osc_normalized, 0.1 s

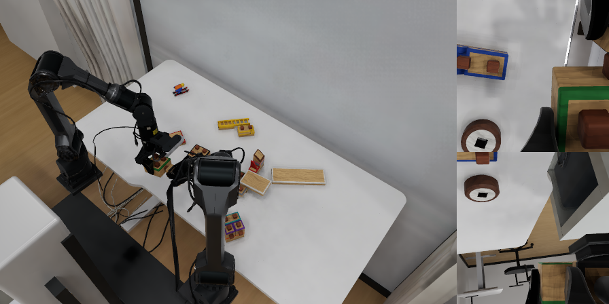R 166 25 181, -24 73 -64, -97 -19 16, 31. L 155 91 172, -11 -20 -97, -97 -19 15, 63. Camera -242 -561 1182, 46 40 -79, 66 -75 0

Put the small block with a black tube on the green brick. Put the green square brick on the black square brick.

[0.002, -0.002, -0.001, 0.000, 0.000, 0.000, 1.00, 0.000, 0.000, 0.000, 0.000, 0.000, 0.000, 0.56]
